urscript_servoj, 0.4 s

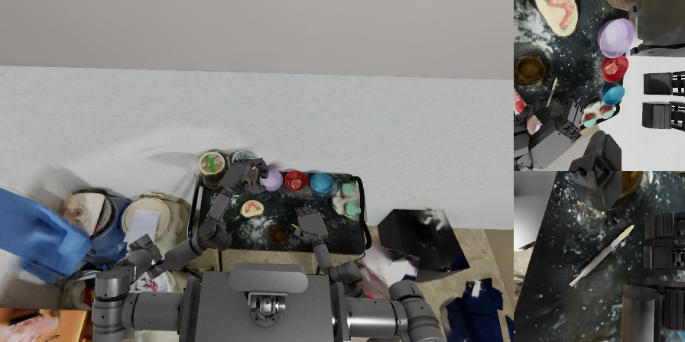R joints -118 93 -144 128 109 38 39, 376 -157 74, 3 20 -98, -96 29 2, 35, tips -59 -68 135, -67 -110 132, -43 -128 132, -6 -90 64. L joints -119 -88 -35 103 -141 45 -92, 475 7 304, -17 -77 -62, 98 -5 -21, 36, tips -57 86 126, -61 126 120, -39 153 127, -11 105 32. Camera -86 26 1335, 51 0 -86, 3 -100 1
servoj([-2.0603, 1.6231, -2.5150, 2.2409, 1.9071, 0.6686, 0.6723]) # right
rq_move(182) # right
set_thumb([-0.059, -0.068, 0.135]) # right
set_index([-0.067, -0.110, 0.132]) # right
set_middle([-0.043, -0.128, 0.132]) # right
set_ring([-0.006, -0.090, 0.064]) # right
servoj([-2.0846, -1.5294, -0.6104, 1.7950, -2.4654, 0.7930, -1.6038]) # left
rq_move(184) # left
set_thumb([-0.057, 0.086, 0.126]) # left
set_index([-0.061, 0.126, 0.120]) # left
set_middle([-0.039, 0.153, 0.127]) # left
set_ring([-0.011, 0.105, 0.032]) # left

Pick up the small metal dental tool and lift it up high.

servoj([-2.1233, 1.6151, -2.5014, 2.1383, 1.4849, 0.6757, 1.0394]) # right
rq_move(178) # right
set_index([-0.066, -0.110, 0.132]) # right
set_middle([-0.043, -0.128, 0.131]) # right
rq_move(181) # left
set_thumb([-0.057, 0.086, 0.125]) # left
set_index([-0.060, 0.125, 0.120]) # left
set_middle([-0.038, 0.153, 0.127]) # left
